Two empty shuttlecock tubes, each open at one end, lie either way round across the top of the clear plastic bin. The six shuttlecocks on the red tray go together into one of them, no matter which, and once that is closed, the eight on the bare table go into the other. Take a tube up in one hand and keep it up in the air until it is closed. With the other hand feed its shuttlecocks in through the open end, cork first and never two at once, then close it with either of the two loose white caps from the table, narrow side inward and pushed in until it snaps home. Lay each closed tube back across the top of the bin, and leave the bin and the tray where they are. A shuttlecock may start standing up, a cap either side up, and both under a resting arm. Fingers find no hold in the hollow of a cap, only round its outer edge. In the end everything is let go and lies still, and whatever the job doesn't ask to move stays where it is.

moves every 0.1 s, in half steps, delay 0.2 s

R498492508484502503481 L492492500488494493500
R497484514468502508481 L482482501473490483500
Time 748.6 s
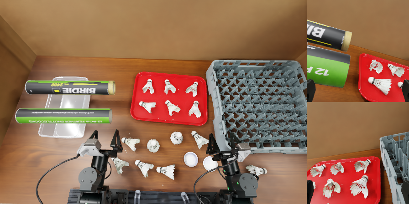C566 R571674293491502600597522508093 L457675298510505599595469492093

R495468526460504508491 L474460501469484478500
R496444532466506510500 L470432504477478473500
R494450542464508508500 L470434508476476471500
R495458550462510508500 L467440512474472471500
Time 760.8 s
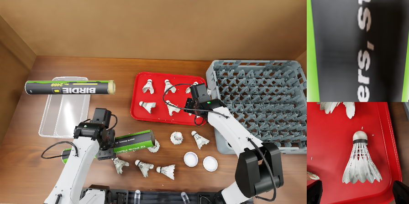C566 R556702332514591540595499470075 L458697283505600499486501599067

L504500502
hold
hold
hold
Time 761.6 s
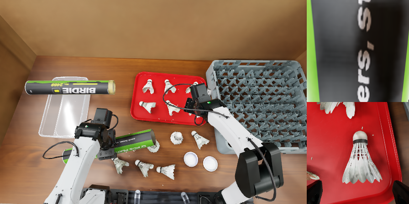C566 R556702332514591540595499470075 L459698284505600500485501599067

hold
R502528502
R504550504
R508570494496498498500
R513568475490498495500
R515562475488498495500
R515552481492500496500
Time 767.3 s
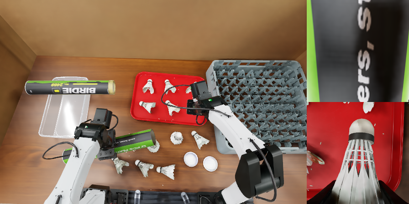C566 R553699330507593536600495493042 L459697284505600501485500599067

R471482481488450503500
R467480484490448505500
R467480482490446505500
R467480480490446505500
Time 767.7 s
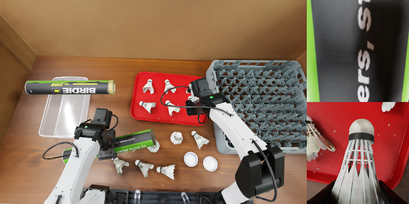C566 R550695328499595531599496515041 L459697284505600501485500599067

R467478480492444506500
R467478478492444508500
R467478476495444510500
R465478476497444510500
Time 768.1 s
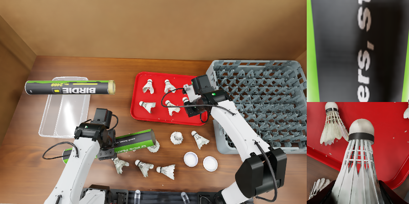C566 R546691325490596525592500540041 L459697284505600501485500599067

R467476474497446512500
R467472474497446512500
R467468474499446514500
R467468476501444516500
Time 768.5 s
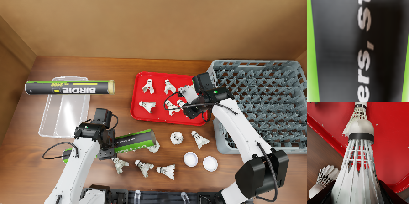C566 R542687321480596518578505563041 L459697284505600501485500599067

R466470472501444516500
R466468472503446518500
R468468472503446518500
R468466470505448520500
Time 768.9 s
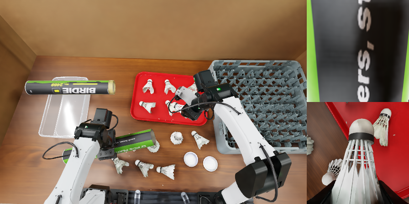C566 R538680317468594511555509583041 L459697284505600501485500599067

R468464472507448522500
R468462468507448522500
R468456468507448524500
R468456470509448526500
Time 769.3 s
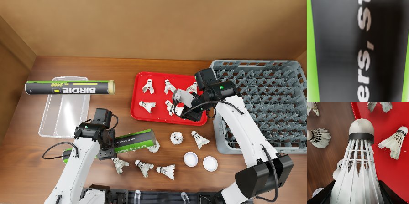C566 R535676314460592505535510593041 L459697284505600501485500599067

R468456470511450525500
R470458467511450527500
R470456467511452527500
R470454467514452529500
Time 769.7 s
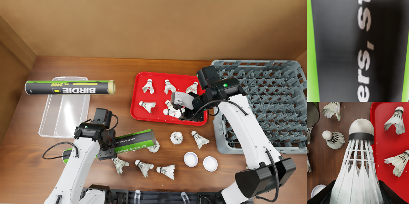C566 R531667309449586498507506600041 L459697284505600501485500599067

R477468477509466524500
R485484487505480516500
R492496492499490510500
R494498492496496506500
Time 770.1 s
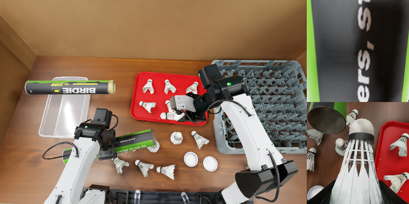C566 R528662306442581494489499599041 L459697284505600501485500599067

R496500494494498504500
R498500494494500504500
R498502496
hold
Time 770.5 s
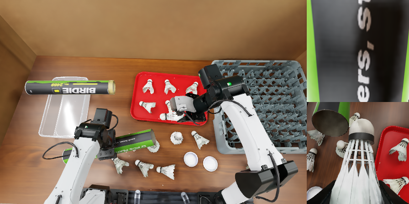C566 R527661305440580493485498599041 L459697284505600501485500599067

R500504500
R502506500
R502506500
R502506500
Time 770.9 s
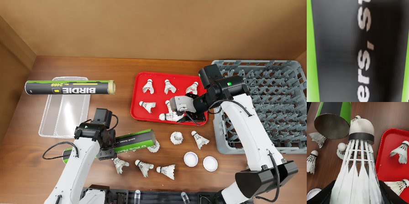C566 R527661305439579492485499599041 L459697284505600501485500599067

R500506498
R500506498
R499526478499500482500
R498546458502500468500
R499560440506500454500
R505556436509502447500
R489550450512506453500
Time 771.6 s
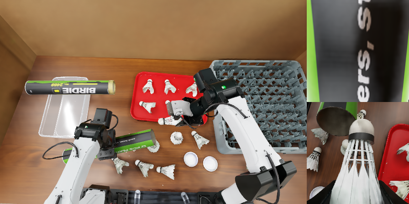C566 R526666301446584489483502599041 L459697284505600501485500599067

R474548467510510461500
R471542477506510470500
R471532487505512480500
R470526498503512486500
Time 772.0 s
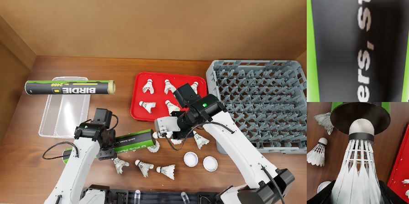C566 R519674291465593492480501598041 L459697284505600501485500599067

R472526499501510490500
R474528501500508492500
R476526503500506492500
R480524501500506492500
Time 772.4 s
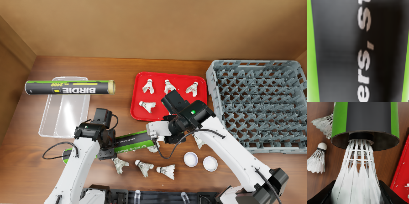C566 R515675289468594494482500598041 L459697284505600501485500599067

R480520503502504494500
R480516505502504496500
R482516505502504494500
R480516507502504494500
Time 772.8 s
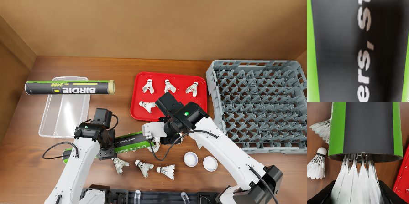C566 R511677289469595494483501599041 L459697284505600501485500599067

R484512509504504496500
R489506513
R493504512
R493504510
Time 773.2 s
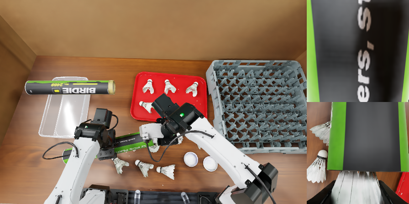C566 R510679288470595493484502599041 L459697284505600501485500599067

R493504510
R495504510
R496504508
R496502506
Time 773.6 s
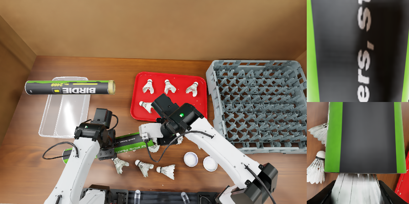C566 R509679288470595494484501599041 L459697284505600501485500599067

R496500504
R496496504
R498496502
hold
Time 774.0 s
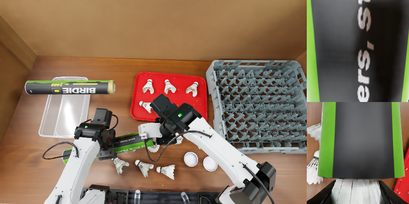C566 R509680289471596495485500599041 L459697284505600501485500599067

hold
R500500500500498500540
R500500500498498500540
R500498500500498500523
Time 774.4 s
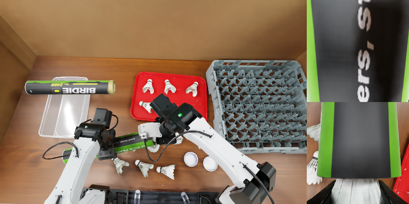C566 R509679289471596496485500599061 L459697284505600501485500599067

hold
R514474501498500504500
R526450505496500508500
R540434508499498516500
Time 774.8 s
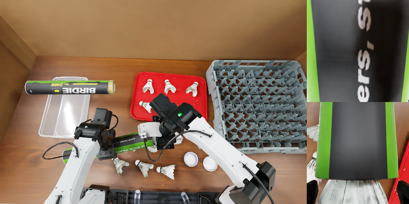C566 R509679290471596496485500599084 L459697284505600501485500599067

R555430515499498522500
R540444508501498518500
R518454501507496516500
R504468494507494512500
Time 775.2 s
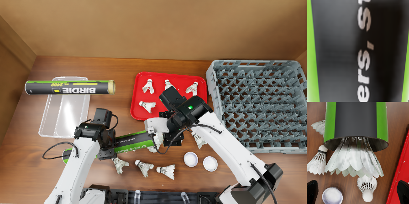C566 R515673291468594492487504599084 L459697284505600501485500599067

R504476492504496508500
R504478494502498508500
R504478494502498508500
R504482494502500506500
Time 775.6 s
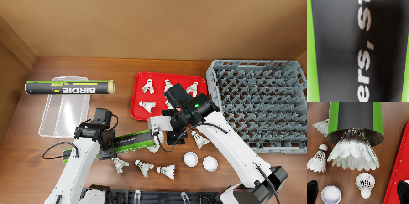C566 R516670292465593493485502599084 L459697284505600501485500599067

R504488498
R504496500
R504502502
R502504502
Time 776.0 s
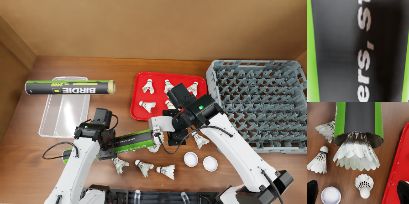C566 R516668291462592494484500599084 L459697284505600501485500599067

hold
hold
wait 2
R502518500500500500460
R504532500498500502460
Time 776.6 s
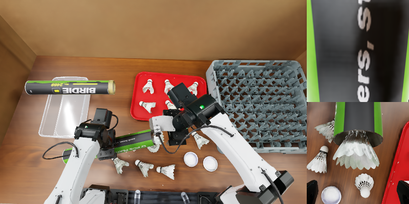C566 R516668291462592494485500599084 L459697284505600501485500599067

R504544496498500504460
R502548494496498504465
R479540487498498502477
R459536484498498502494
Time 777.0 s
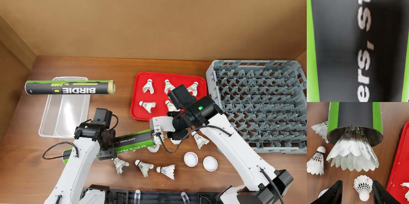C566 R516672292461592494485500599024 L459697284505600501485500599067

R437534481
R423540474494502496500
R443540479492504494500
R471538489492506492500
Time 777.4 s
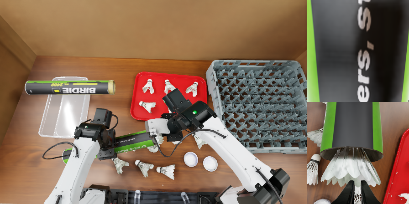C566 R508675291457590496482496598009 L459697284505600501485500599067

R492526498494506492500
R518498503496504496500
R540474506496502500500
R561452513498502506500
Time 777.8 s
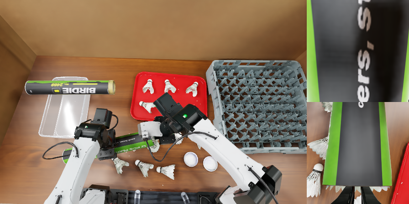C566 R505677289458591494484499599009 L459697284505600501485500599067

R567434523503500516500
R541444514507496516500
R512464505509492514500
R494484498504492508500
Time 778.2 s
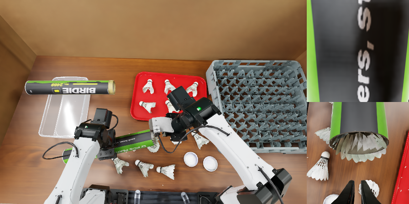C566 R516672291457590491488504599009 L459697284505600501485500599067

R494492498502494504500
R494492498
R494494500
R496496500
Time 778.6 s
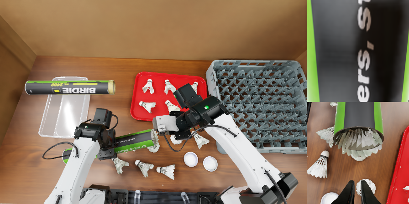C566 R517669291454589492485501599009 L459697284505600501485500599067

R498496498
R498498500
hold
hold
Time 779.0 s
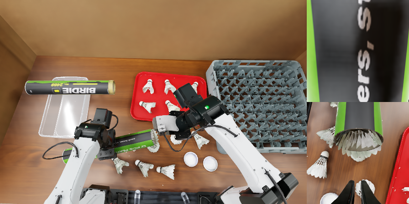C566 R517669291454588492485501599009 L459697284505600501485500599067

hold
R503512524500516496540
R506526548500532494540
R511538565497546490540
R522554571491556486525
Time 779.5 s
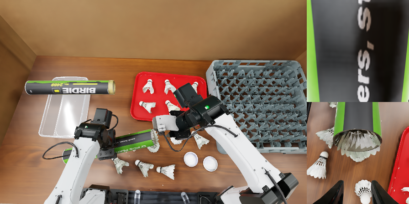C566 R516668292453588494486499599039 L459697284505600501485500599067

R528568573487560483513
R532576570485562483500
R535580566485562483500
R539582564483564485500
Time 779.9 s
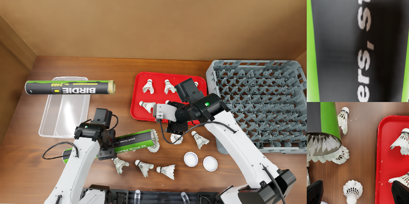C566 R517671305454588509512496599073 L459697284505600501485500599067

R541582562483564487500
R543582562485564489500
R545582558485564489500
R547582556486564491500
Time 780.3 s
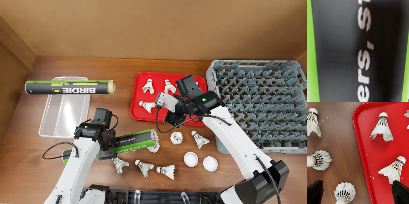C566 R519677316459589521539497592073 L459697284505600501485500599067

R551582555486564491500
R553582553488564493500
R553580551488564495500
R555578547490562495500
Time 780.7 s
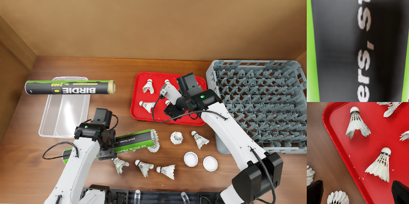C566 R522681325465589530560497580073 L459697284505600501485500599067

R546570530488548495500
R539578514488536493500
R530582506490526493500
R528586503488520493500
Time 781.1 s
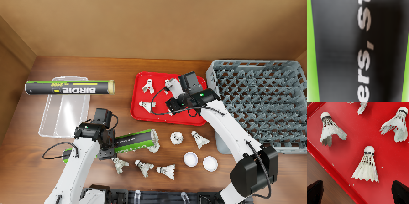C566 R526686333471588537578499563073 L459697284505600501485500599067

R528582499488518493500
R526574499490516493500
R526570497490514493500
R526568497490514493500
